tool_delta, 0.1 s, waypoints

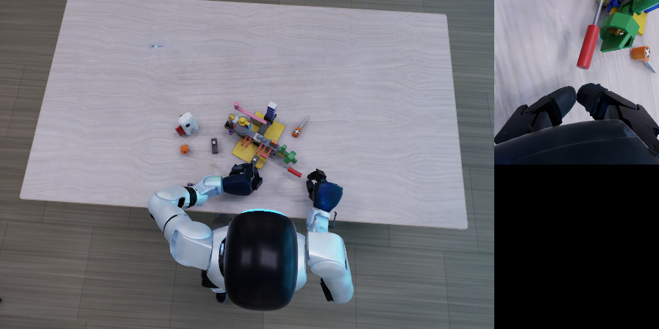R 209 951 171, -28 79 54, 19 -51 84, 0, tips -14 88 123, -12 94 122, -51 51 54. L 14 948 213, 39 42 82, 91 -2 -42, 19, tips 1 69 126, 2 94 130, 43 43 56. Camera 996, 0 97 23, 100 0 0

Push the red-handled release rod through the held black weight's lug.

R504489510500503501500t500500500m500500500 L492503507500500501481t500500500m500500500
